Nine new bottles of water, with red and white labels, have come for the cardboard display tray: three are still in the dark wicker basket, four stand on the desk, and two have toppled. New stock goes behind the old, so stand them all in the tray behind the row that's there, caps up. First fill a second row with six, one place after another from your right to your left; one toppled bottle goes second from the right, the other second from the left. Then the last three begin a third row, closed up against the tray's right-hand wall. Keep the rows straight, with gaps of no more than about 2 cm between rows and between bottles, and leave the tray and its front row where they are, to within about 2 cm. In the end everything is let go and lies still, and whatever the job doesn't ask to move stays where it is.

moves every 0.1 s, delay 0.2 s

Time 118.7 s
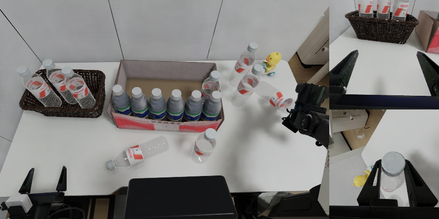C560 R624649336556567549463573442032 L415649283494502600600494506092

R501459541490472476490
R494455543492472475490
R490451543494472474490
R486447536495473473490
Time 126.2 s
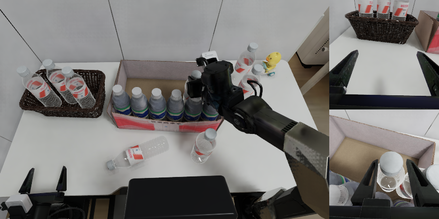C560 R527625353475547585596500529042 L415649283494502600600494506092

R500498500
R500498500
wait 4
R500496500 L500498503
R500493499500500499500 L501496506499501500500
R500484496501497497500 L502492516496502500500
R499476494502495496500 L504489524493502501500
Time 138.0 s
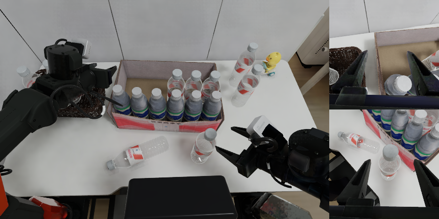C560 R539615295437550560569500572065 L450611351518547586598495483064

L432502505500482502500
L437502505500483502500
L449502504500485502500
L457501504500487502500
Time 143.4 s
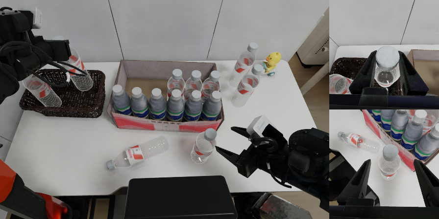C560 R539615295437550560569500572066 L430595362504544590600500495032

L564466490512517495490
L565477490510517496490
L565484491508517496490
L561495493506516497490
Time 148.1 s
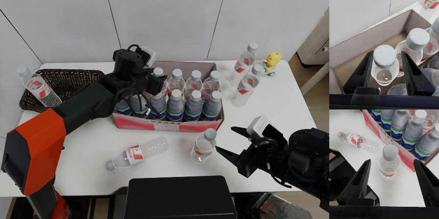C560 R539615295437550560569500572066 L499624355553548570580499440042

L476476469485492491500
L467480461478488488500
L461484458473484486500
L458499457469478484509
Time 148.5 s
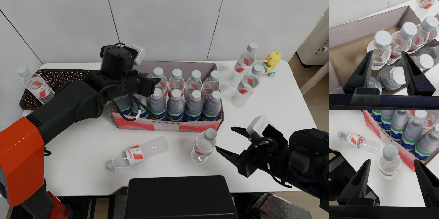C560 R539615295437550560569500572066 L492618344552555565584479450042

L460509458467474482509
L464525459465472482510
L468533462465471482506
L470539464465470484509
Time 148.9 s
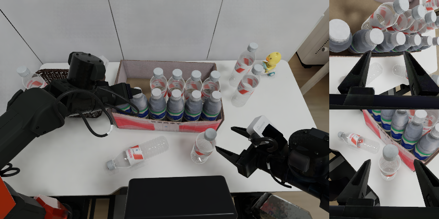C560 R539615295437550560569500572066 L477618325551568552579438504053

L470540465465468485506
L471540465466466486508
L471541465467466488505
L472540466469466490500
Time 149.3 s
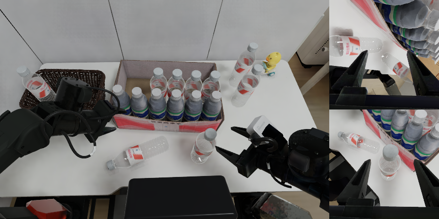C560 R539615295437550560569500572066 L468632312549578540550438560061

L472540467470466491500
L475536470474469493500
L477534472477471495500
L482527477481476496500
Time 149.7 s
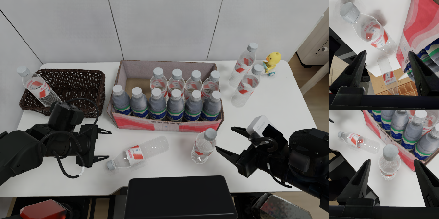C560 R539615295437550560569500572066 L458647299546584527501469595065

L484523481484481497500
L488517487489486498500
L491513491493489499500
L495507495496494500500
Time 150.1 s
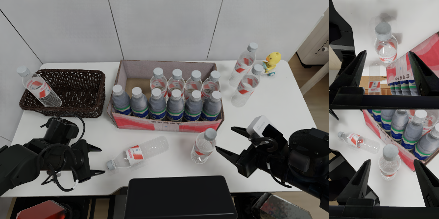C560 R539615295437550560569500572066 L451658289544588519466497594065

L497504497498497500500
L498502499
L498502499
hold
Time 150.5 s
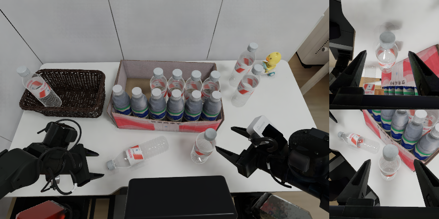C560 R539615295437550560569500572066 L450659288544588518461500592065

hold
hold
hold
hold
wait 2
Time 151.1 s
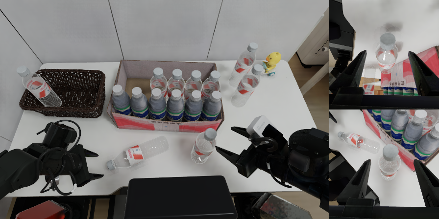C560 R539615295437550560569500572066 L450660287544588518460501592065

L502502501
L503503502
L506509503
L509513504500500500500
L511519504
L512521504500500500500
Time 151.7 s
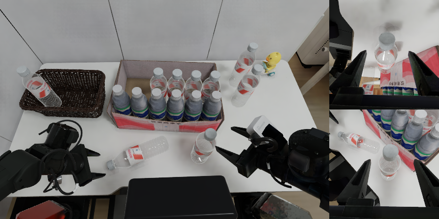C560 R539615295437550560569500572066 L452661289545587519460500592065

L511521503500500500496
L510519502
L507515502
L505512501
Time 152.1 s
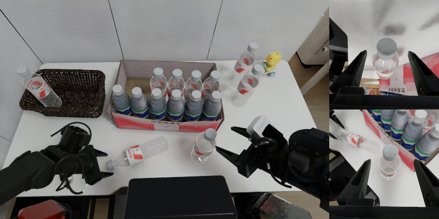C560 R539615295437550560569500572066 L456668291546587520459500591063

L502506501
L501502500
L500500500500500501460
L500500500500500501460
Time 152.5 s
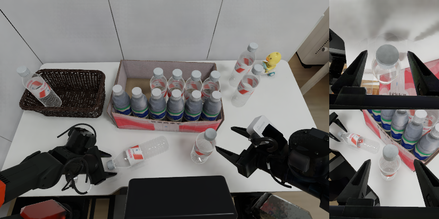C560 R539615295437550560569500572066 L458672291545587520459501591062

L500500501500500500460
L500500501500500500468
L500500501500500500468
L500500501500500500468
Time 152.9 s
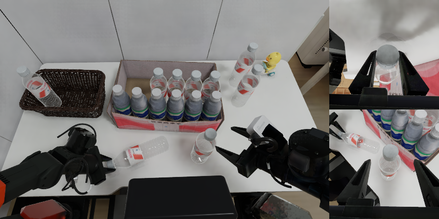C560 R539615295437550560569500572066 L458672291545587520459501591032

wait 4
L501499502502501501490
L501498503505502501490
L500498506509504503490
L499498507511505504490
L499496509516507506490
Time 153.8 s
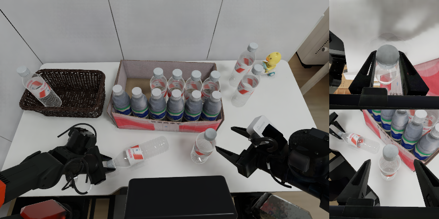C560 R539615295437550560569500572066 L457672292544587522462495592032

L499494512520509508490
L500486513526511511490
L501479514530513514490
L504469515530516517490
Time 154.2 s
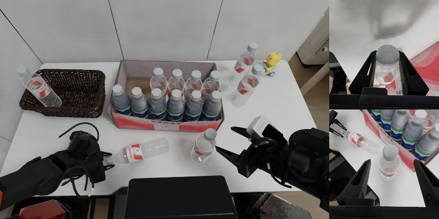C560 R539615295437550560569500572066 L456670296537585537473472592032

L507464515529518519490
L513459520526522519490
L516458524524526519490
L522459527521528517490
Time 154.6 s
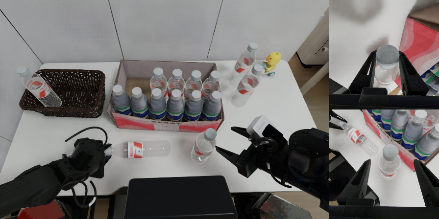C560 R539615295437550560569500572066 L457658304526573563515433572032

L524462527520528516490
L530463524519529514490
L533465521519530514490
L537464515520531513490
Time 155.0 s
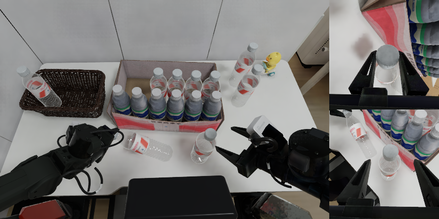C560 R539615295437550560569500572066 L464646312533565568555428542032

L539463510521530511490
L538459502524530509490
L537453497526530508490
L528450492528528508490
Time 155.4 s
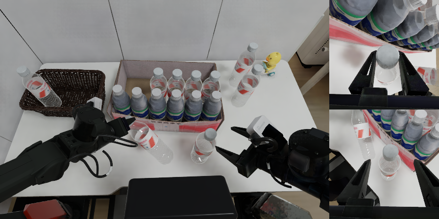C560 R539615295437550560569500572066 L478635317551557565579439493032

L521448490529527508490
L513443491531525509490
L508438493533523509490
L502433496527516506490
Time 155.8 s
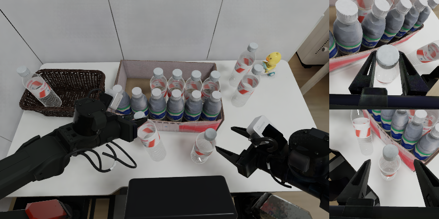C560 R539615295437550560569500572066 L487624315564551558576469443032

L497430499520509504490
L486434503511500501490
L477440508505494498490
L464449513502489498490
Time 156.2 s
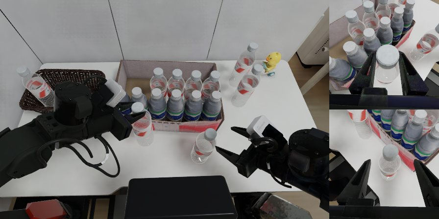C560 R539615295437550560569500572066 L486607313567548556565499424032

L457453518501487499490
L452458524503486498490
L451460529505486497490
L452467535508488497490
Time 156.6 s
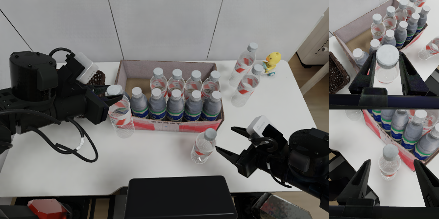C560 R539615295437550560569500572066 L472595318556554563575499434032

L455473540510490498490
L466477544513492498490
L476478546515494497490
L495476543518497494490
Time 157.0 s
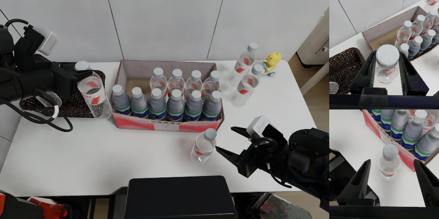C560 R539615295437550560569500572066 L454589331546552572584503445032

L508477540518498492490
L524482532516499488490
L535486526514501485490
L543499517509503488490
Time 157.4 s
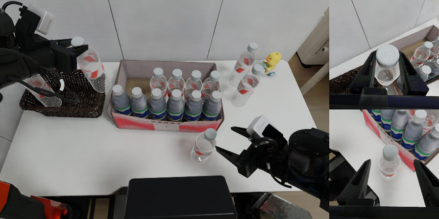C560 R539615295437550560569500572066 L452586351543534583588505452032

L543508513506503493490
L538519510501503500490
L533523509499504504490
L526521507499503504490
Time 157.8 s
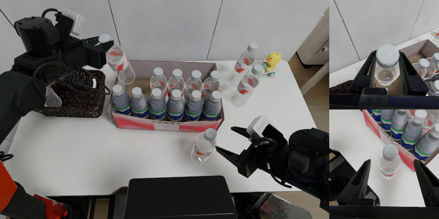C560 R539615295437550560569500572066 L467596358548531582587498450032

L522518506499501503490
L518510503501501501490
L515504501503501499490
L510496499505501497490
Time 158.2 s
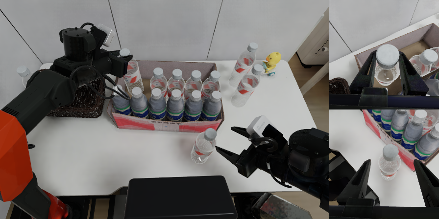C560 R539615295437550560569500572066 L474611362547543578586500448032

L507490499506500496490
L505484499506500496490
L504480499507501496490
L504476499507501496490
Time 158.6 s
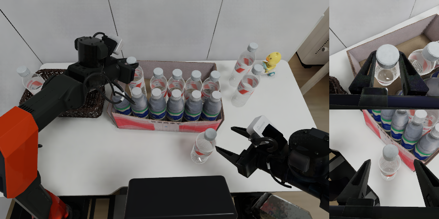C560 R539615295437550560569500572066 L477619362546546576585500448032

L503475499507500496490
L503475499507500496490
L503474499507501496490
L502475499507501496490
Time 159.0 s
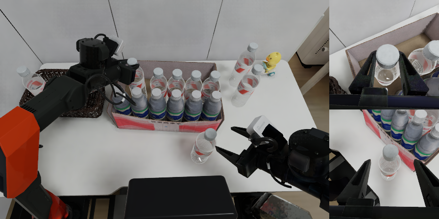C560 R539615295437550560569500572066 L477620362546546576585500448032

L502475499507500496490
L503475499507500496490
L502475499507501496490
L504475498507500496490
L505475498507500496490
L509477493507500496490
L511478490507501496490
L514480486506501496490
L515479485507501496490
L512479488507501496490
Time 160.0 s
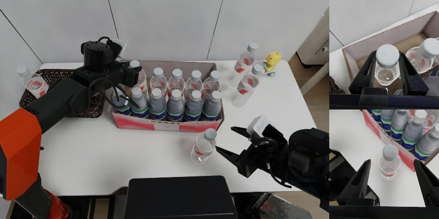C560 R539615295437550560569500572066 L480621359545547576586500449032

L509480491507501495490
L505479496507500495490
L504477498507500495490
L503482498506500496490
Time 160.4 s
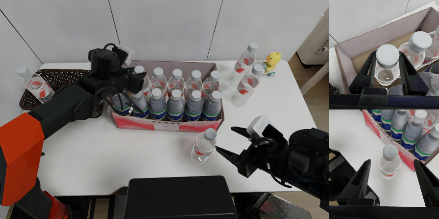C560 R539615295437550560569500572066 L483623356545547575585501448032

L503488498505501496490
L502496498502501498490
L501503498499500500490
L501502499498500500514
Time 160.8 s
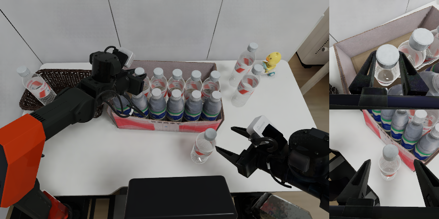C560 R539615295437550560569500572066 L483624356545547576586501448032

L501502499498500500511
L502500499499500500510
L502501498
L502500499
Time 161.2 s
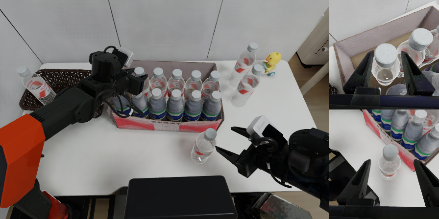C560 R539615295437550560569500572066 L483624356545547576586500449042

L502500499
L502500499
L502500499
L502500499
L502500498
L502500498
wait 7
L499497499
L498494498
L495485495500499498500
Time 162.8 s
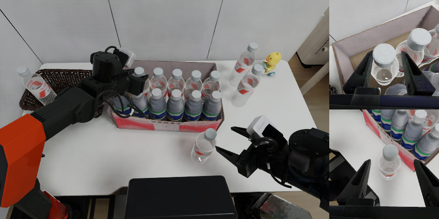C560 R539615295437550560569500572066 L483625356545548575586500448042

L491476491500497497500
L478470486500493496500
L467468483499490495500
L450476487500488496505
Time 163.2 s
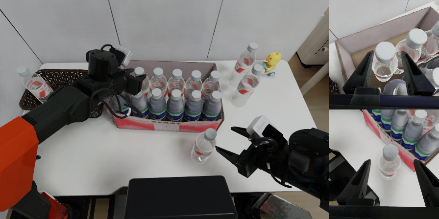C560 R539615295437550560569500572066 L480619352543548576588497452042

L438483493502486499505
L427494495501483501511
L425499494500483501509
L422500494500482502512
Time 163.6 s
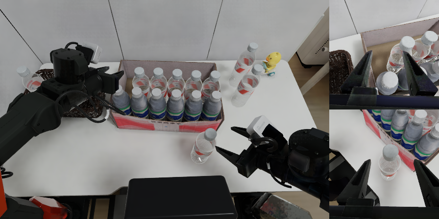C560 R539615295437550560569500572066 L462612348532546582594494466048

L421500494501481502508
L423500495501481502508
L425501495500481502505
L433501496500483501500
